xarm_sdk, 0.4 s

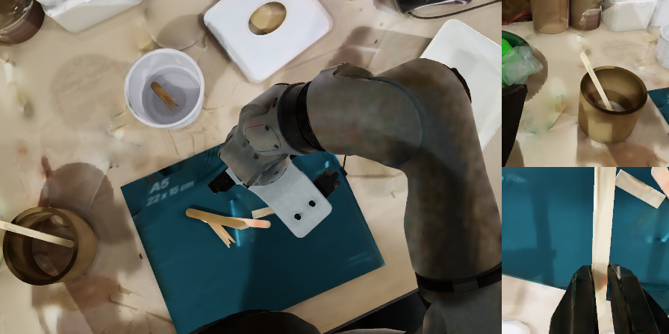R 230 -49 59, -1 0 -100, -28 96 0, 7. L 156 293 182, 92 -31 -25, -31 -95 3, 82. Camera 139 -50 856, 13 2 -99, -41 -91 -7
right.set_servo_cartesian([229.8, -49.1, 59.5, 179.9, -0.8, -163.5])
right.set_gripper_position(77)
left.set_servo_cartesian([156.1, 292.6, 182.5, 171.9, -75.6, -10.2])
left.set_gripper_position(850)

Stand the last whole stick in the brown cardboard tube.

right.set_servo_cartesian([231.5, -47.4, 62.3, 180.0, -0.6, -163.6])
right.set_gripper_position(0)
left.set_servo_cartesian([156.1, 292.3, 182.6, 171.9, -75.6, -10.2])
